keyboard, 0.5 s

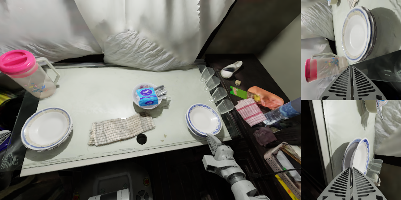R 416 658 182, 6 56 82, -6 -82 57, 3. L -527 627 149, 22 50 84, -12 87 -48, 3. Base. Camera 729, 12 86 50, 99 -14 0

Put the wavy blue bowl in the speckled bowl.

R> f11 x3
